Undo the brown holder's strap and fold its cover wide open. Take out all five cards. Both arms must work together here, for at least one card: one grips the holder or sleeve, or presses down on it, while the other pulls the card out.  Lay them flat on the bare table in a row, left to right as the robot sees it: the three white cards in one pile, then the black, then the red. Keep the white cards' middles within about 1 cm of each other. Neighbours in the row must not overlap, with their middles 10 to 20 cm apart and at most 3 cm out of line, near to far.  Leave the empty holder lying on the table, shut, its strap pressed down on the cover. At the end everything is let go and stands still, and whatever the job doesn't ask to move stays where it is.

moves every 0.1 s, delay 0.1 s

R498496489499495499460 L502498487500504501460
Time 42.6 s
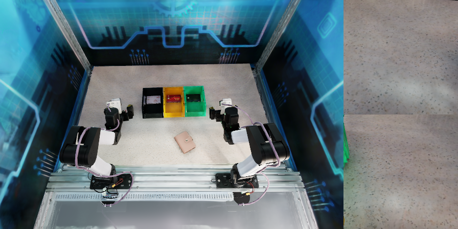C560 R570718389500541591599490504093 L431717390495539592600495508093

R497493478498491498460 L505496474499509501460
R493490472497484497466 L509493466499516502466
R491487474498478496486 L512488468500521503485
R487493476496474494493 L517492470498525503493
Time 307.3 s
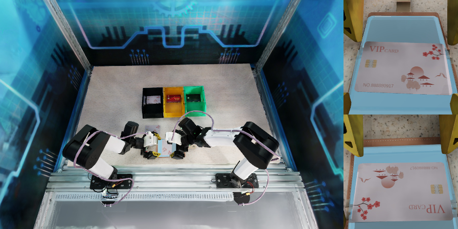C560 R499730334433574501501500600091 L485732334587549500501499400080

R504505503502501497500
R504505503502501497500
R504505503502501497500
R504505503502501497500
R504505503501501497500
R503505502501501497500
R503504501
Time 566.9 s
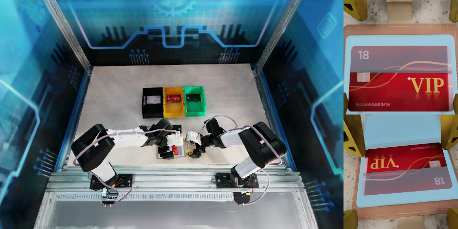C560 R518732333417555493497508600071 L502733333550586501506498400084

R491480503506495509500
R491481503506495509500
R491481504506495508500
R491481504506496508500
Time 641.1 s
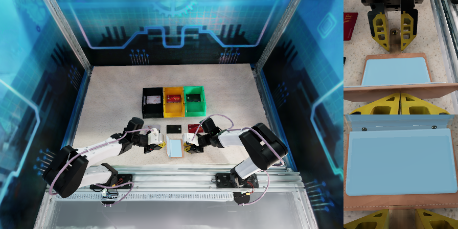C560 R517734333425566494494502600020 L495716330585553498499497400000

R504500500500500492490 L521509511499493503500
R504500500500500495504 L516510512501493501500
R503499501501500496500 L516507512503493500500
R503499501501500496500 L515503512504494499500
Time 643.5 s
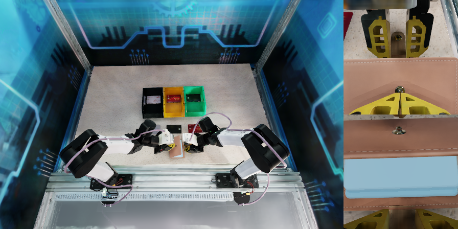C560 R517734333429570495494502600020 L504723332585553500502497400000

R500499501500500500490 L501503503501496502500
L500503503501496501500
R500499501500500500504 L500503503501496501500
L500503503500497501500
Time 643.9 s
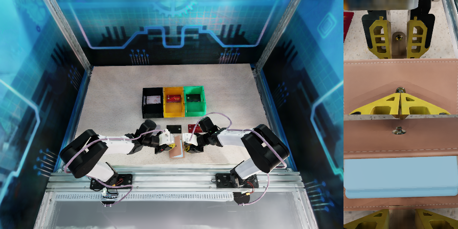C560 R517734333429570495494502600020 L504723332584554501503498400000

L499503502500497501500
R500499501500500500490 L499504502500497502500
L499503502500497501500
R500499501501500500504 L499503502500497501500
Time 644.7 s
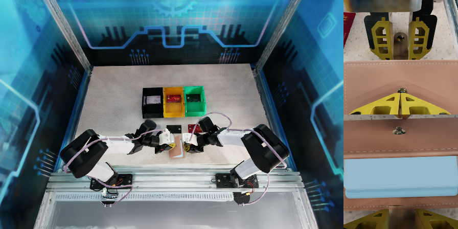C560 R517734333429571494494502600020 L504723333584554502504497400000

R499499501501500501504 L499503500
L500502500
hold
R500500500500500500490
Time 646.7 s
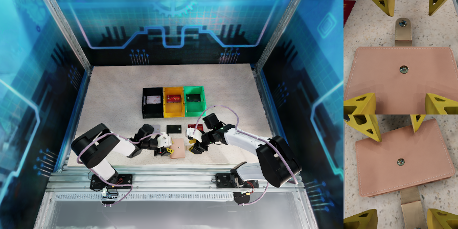C560 R523725332433574495517522596039 L503730332586550504505499400039

R505494506482522499500 L496510498496501504500
R505495506482522499500 L496510498496501504500
R504495506483522499500 L496509498496501504500
R504494506483522499500 L496509498496501504500
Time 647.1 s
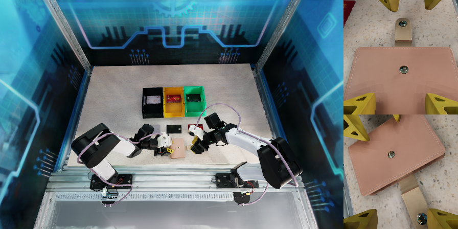C560 R526725332435576495539539583039 L503730332586550504505499400039

R504494507483523500500 L496510498496501504500
R505494507483523500500 L496510498496501504500
R505495507483523499500 L496510498496501504500
R505496507483522499500 L496510498496501504500
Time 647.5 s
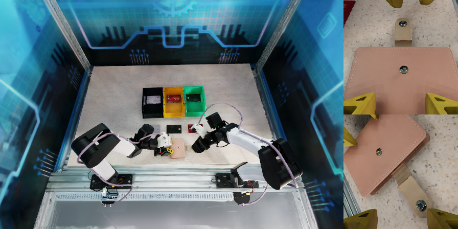C560 R528725333436577495554549568039 L503730332587550504505499400039

R504496507483522499500 L496509498496500504500
R504497507483522499500 L496509498496500504500
R504498506483522499500 L496510498497501504500
R504499506482522498500 L496510498497501504500
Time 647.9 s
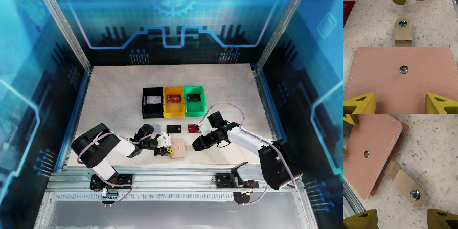C560 R530726333437578495569558544039 L503730332587550504505499400039

R504501506482523498500 L496510498497501504500
R504502506482523498500 L496510498496500504500
R503505505481523498500 L496510498496500504500
R502507504481522498500 L496510498496501504500
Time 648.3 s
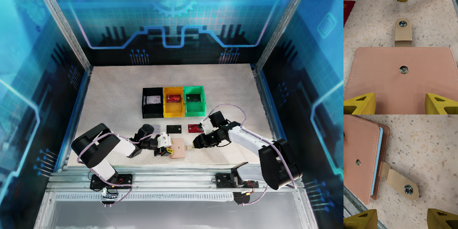C560 R532726334438579495577561519039 L503730332587550504505499400039

R501505504485516498500 L496510498497501504500
R500503505491511499500 L496510498497501504500
R499501506495507500500 L496510498496500504500
R498500506498505501500 L496510498496500504500
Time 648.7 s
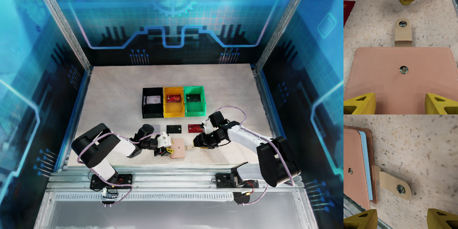C560 R532727334439579494579561507039 L503730332587550504505499400039

R499500505498503501500 L496510498496500504500
R499500505499503501500 L496510498497501504500
R499500505 L496510498497501504500
R498500505 L495510498496500504500
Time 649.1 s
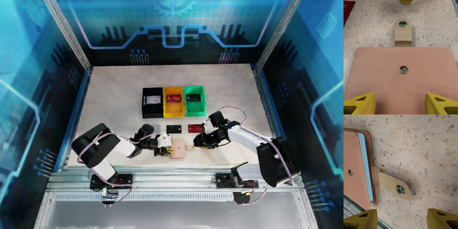C560 R533727334439579494579561505039 L503730332587550504505499400039

R498500504 L496510498496500504500
R498500504 L495510498496500505500
R499500504 L496510498497501505500
R499500504 L496510498497500504500
R499500504 L496510498496500504500
R498500504 L496510498496500504500
R498500504 L496510498497501504500
R499500504 L495510498497500505500
R499500504 L495510498497500505500
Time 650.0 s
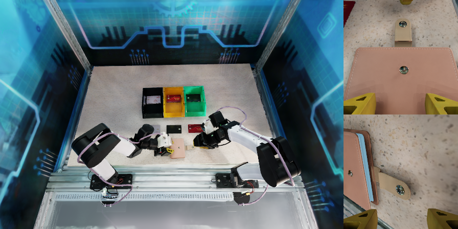C560 R533727334439579494579561504039 L503730332587550504505499400039

R498500504 L495510498496500505500
R498500503 L495510498496500505500
R498500503 L495510498496500504500
R498500503 L495510498496500505500
R498500503 L496510498497500505500
R498500503 L495510498497500505500
R498500503 L495510498497500505500
R498500503 L495510498496500505500
R498499504 L495510498496500504500
R498498504 L495510498496500505500
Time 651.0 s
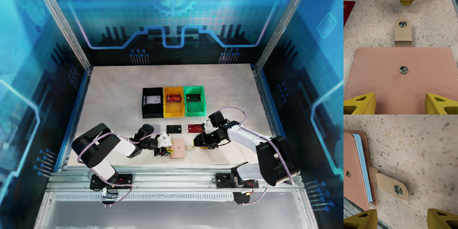C560 R533728334440579493579561503039 L503730332587550504505499400039

R498498504 L495510498497500505500
R498498504 L495510498497500505500
R498498504 L495510498496500505500
R495500507505499502486 L494512497496500505500
R493502510507498504486 L493513497495500506500
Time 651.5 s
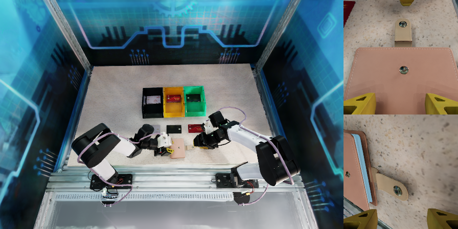C560 R533728334439579494579561503033 L503730332587550504505499400039

R494502510507498504493 L493513497495500506500
R496506504504498502500 L492515496495500507500
R499508498500498500500 L491517495494500507500
R500509495 L491517495494500508500
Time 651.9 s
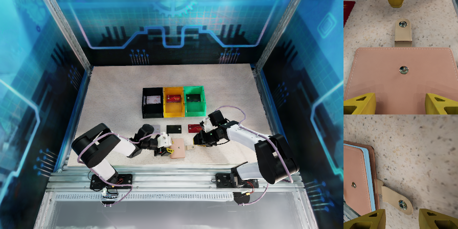C560 R531729338438578497578562505026 L503730332587550504505499400039

R501510493498498499500 L491517495494499508500
R501510493498498499500 L491517495494500508500
R501510493497498499500 L491517495494500508500
R501510492497498499500 L491517495494500508500
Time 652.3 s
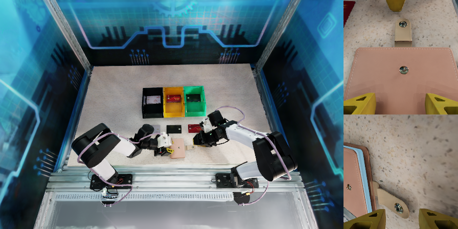C560 R531730337439579495579562504026 L503730332587550504505499400039

R501508493 L491517495494499508500
R501505494 L491517495494500507500
R500504494 L492516496494500507500
R500504494 L492516496495500507500
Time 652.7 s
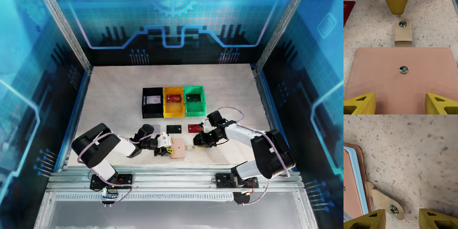C560 R531731337439579494579561503026 L503730332587550504505499400039

R500504494 L492516496495500507500
R501504495 L492516496495499507500
R501504494 L492516496495499507500
R501504494 L492516496495499507500
R501504494 L491517495494499507500
R501504494 L491517495494499508500
R501504494 L491517495494499508500
R501504494 L491517495494499507500
R501504494 L492516496495500507500
R501504494 L492516496494499507500
R500503496 L491517495494499507500
R499501498 L492516496494499507500
L491517496494499507500
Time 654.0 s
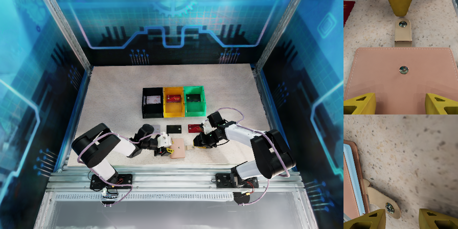C560 R532732336439579494579561504026 L503730332587550504505499400039

L491517495494500508500
L491517495494499508500
R496501497 L491517496494499507500
R493503496 L492516496495500507500
R488502496 L492516496495500507500
R486501497 L492516496494499507500
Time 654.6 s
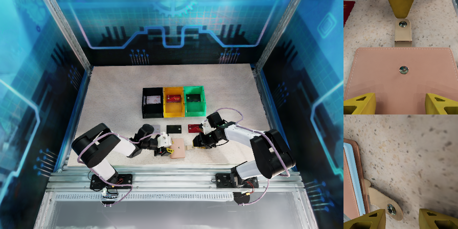C560 R530732335439579493579561506026 L503730332587550504505499400039

R486498500 L492516496495500507500
R487496501499503499500 L492516496495500507500
R489490503500503499500 L492516496494499507500
R489485505501503499500 L492516496495499507500
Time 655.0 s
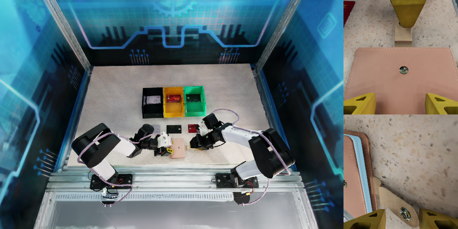C560 R526732333439579490579562506026 L503730332587550504505499400039

R488479508502504499500 L492516496495500507500
R487474508502504500500 L491516496494499507500
R484472506502503500500 L491516495494499507500
R483472505501503499500 L492516496495499507500
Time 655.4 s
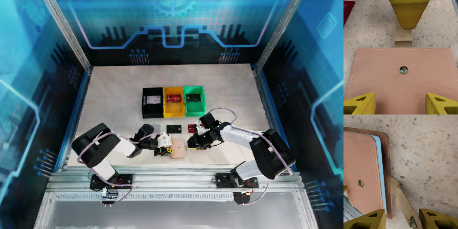C560 R522728333438578491578562506026 L503730332587550504505499400039

R480477504501503499500 L491516496494499507500
R479480504501504499500 L491516495494499507500
R479485503501504499500 L491517495494499507500
R478488505501505499500 L491516495494499507500
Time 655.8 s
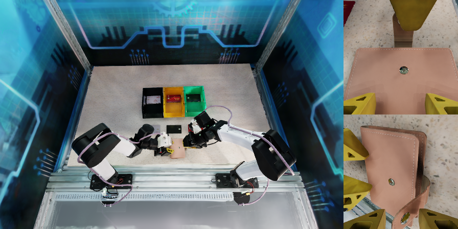C560 R516724332439578490578562507026 L503730332587550504505499400039

R484491507501505499500 L491517495494499508500
R484494510502505499500 L491517495494499508500
R484496511503505500500 L491516495494499507500
R484495511503504500500 L492516496495499507500
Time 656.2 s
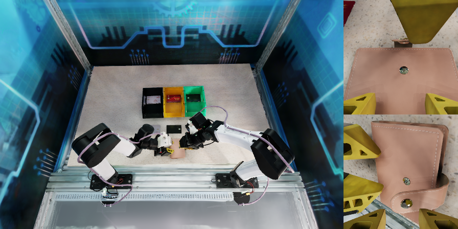C560 R513724331440579489579561504026 L503730332587550504505499400039

R484496511504503501500 L492516496495499507500
R484497510504503501500 L491516496494499507500
R484497510504503501500 L491517495494499508500
R485498510504503501500 L491517495494500508500
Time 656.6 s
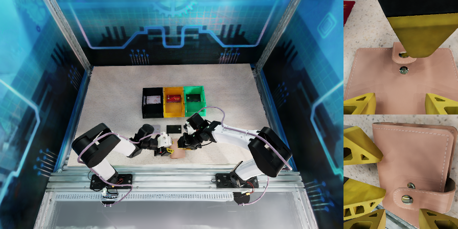C560 R510726331441580489580560504026 L503730332587550504505499400039

R487498511504503502500 L491516496494499507500
R488497512504503502500 L492516496495499507500
R490497511504503501500 L492516496495499507500
R492496509503503501500 L491516496495499507500
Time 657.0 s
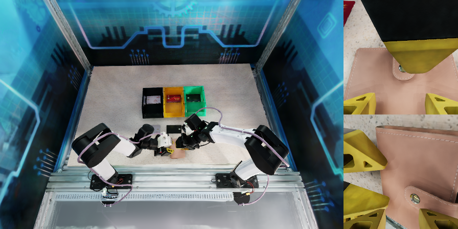C560 R509727331440579490579561504026 L503730332587550504505499400039

R493495509503503501500 L491517495494499507500
R494495508503503500500 L491517495494499508500
R494495508503503500500 L491517495494499508500
R495495508503502500500 L491517495494499508500
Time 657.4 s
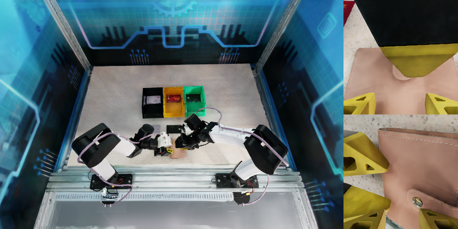C560 R508727332440579490579561504026 L503730332587550504505499400039

R495495508503502500500 L492516496495499507500
R495495508503502500500 L492516496495499507500
R495495508503502500500 L491516496495499507500
R495495508503502500500 L491516495494499507500
R495495508503502500500 L491517495494499508500
R495495508503502501500 L491517495494499508500
R496496506 L491516495494499507500
R497497504 L491516496495499507500
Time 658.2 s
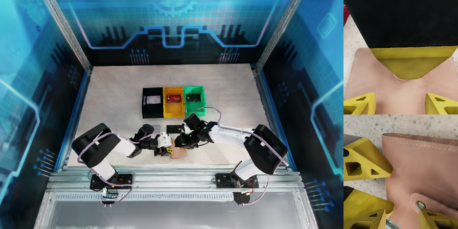C560 R507726333440579493579561505026 L503730332587550504505499400039

R498498502 L492516496495499507500
R498498502 L491516496494499507500
R498498502 L491517495494499507500
R498498502 L491517495494499507500
R498498502 L491517495494499508500
R498498502 L491517495494499508500
R498498501 L491517495494499507500
R499498501 L492516496495499507500
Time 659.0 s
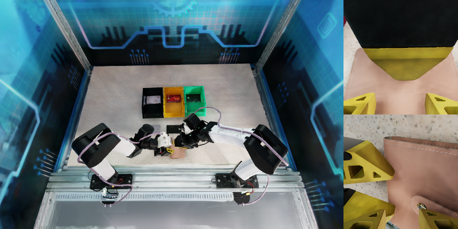C560 R507726333439579493579561505026 L503730332587550504505499400039

R499498501 L491516496495499507500
L491517495494499508500
L491517495494499508500
R500500501 L491516495494499507500
R500502502 L492516496495499507500
R500504502 L492516496495499507500
R500506502 L491516496494499507500
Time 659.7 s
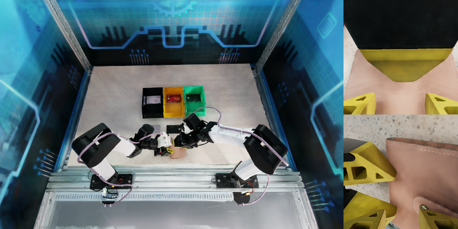C560 R507726334439579494579561505026 L503730332587550504505499400039

R501508501 L491517495494499508500
R502509501 L491517495494499508500
R503508500 L491516496494499507500
R504507499 L492516496495499507500
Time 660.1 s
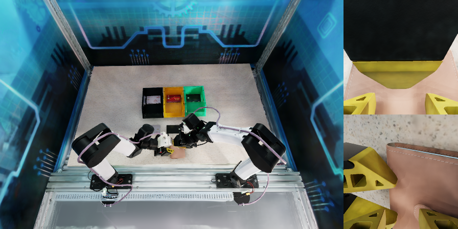C560 R506727335438578494578562505026 L503730332587550504505499400039

R505506498 L492516496495499507500
R506507497 L491516496495499507500
R506507497 L491517495494499507500
R506507497 L491517495494499508500
R506507497 L491517495494499508500
R506507497 L491517495494499507500
R507507497 L491516496495499507500
R506507496 L492516496495499507500
R505506496 L491517495494499508500
R505506496 L491517495494499508500
R505506496 L491517495494499507500
R505506496 L492516496495499507500
R505506496 L491516496495499507500
R505506496 L491517495494499508500
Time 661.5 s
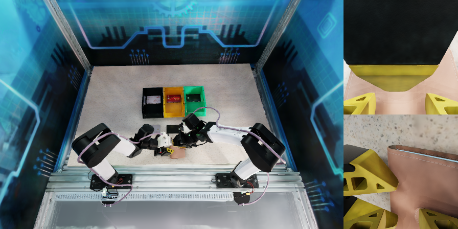C560 R506727335438578495578562505025 L503730332587550504505499400039

R509510494497500496500 L491517495494499508500
R513515492496501493500 L491516495494499507500
R513515492496501493500 L492516496495499507500
R516518490495501492500 L492516496495499507500
R518520488494501491500 L491516496494499507500
R520523487494501490500 L491517495494499508500
R520523487494501489500 L491517495494499508500
R522524486493501488500 L491516496494499507500
R524526485493501487500 L492516496495499507500
R526528484492502486500 L492516496495499507500
R527530484492502486500 L491516496495499507500
R527530483492502485500 L491517495494499507500
R527530483492502485500 L491517495494499508500
R527530484492502485500 L491517495494499508500
R527530484492502485500 L491517495494499508500
R527529484492502485500 L492516496495499507500
R527530483492502485500 L492516496495499507500
R527530484492502485500 L492516496495499507500
R527530484492502485500 L491516495494499507500
R527530484492502485500 L491517495494499508500
R519519488494501490500 L491517495494499508500
R512508492496501494500 L491516495494499507500
R505498496498500498500 L496503498498500503500
R498487500500499502500 L500489499501500499500
R501477499 L498480499
R505468500 L496470500
R512459500 L491462500
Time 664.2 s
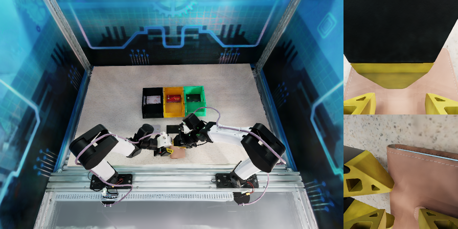C560 R507725335439579494579562504025 L502726332587550504505499400039

R517453502 L486460501
R523461499 L481469499
R524471495 L480480495498502501500
R522479492498497501500 L482488491497504501500
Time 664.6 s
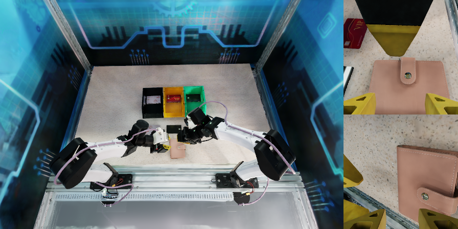C560 R514716337439579498579561503025 L496717333586550508509500400039

R517481491499496502500 L486489491498505500500
R511482492499496503500 L491488492499505499500
R509483492500496503500 L493488493500505498500
R508485493499496503500 L493487495501505498500
